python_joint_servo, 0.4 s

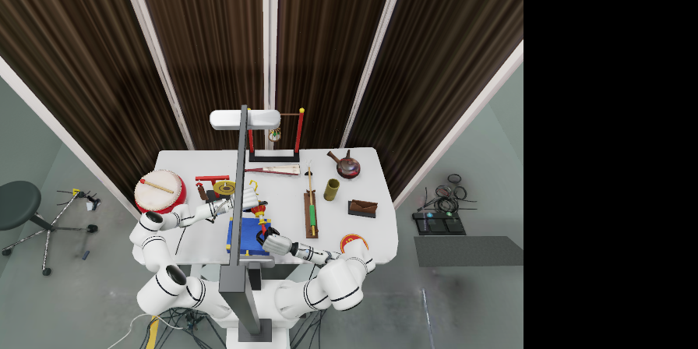R joints 32 -113 1 -44 -137 90 -55, 295 -21 134, 66 51 -56, -26 85 46, 16, tips -8 97 111, -26 113 143, -23 74 84, -38 78 71, -54 82 61. L joints -53 -96 -12 -55 127 63 -10, 396 8 154, 10 -47 -87, 16 -86 48, 61, tips -3 84 130, 11 134 151, 15 79 82, 32 81 74, 49 84 68. Camera -158 -37 1309, 53 2 -85, 1 -100 -2
right.servo_j([0.558, -1.977, 0.024, -0.773, -2.396, 1.572, -0.957])
right.gripper.move(0.016)
right.move_thumb(-0.008, 0.097, 0.111)
right.move_index(-0.026, 0.113, 0.143)
right.move_middle(-0.023, 0.074, 0.084)
right.move_ring(-0.038, 0.078, 0.071)
right.move_little(-0.054, 0.082, 0.061)
left.servo_j([-0.920, -1.674, -0.210, -0.955, 2.215, 1.094, -0.178])
left.gripper.move(0.061)
left.move_thumb(-0.003, 0.084, 0.130)
left.move_index(0.011, 0.134, 0.151)
left.move_middle(0.015, 0.079, 0.082)
left.move_ring(0.032, 0.081, 0.074)
left.move_little(0.049, 0.084, 0.068)

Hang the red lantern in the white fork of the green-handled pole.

right.servo_j([0.588, -1.989, 0.042, -0.737, -2.380, 1.575, -0.925])
right.gripper.move(0.000)
right.move_thumb(-0.008, 0.097, 0.112)
left.gripper.move(0.015)
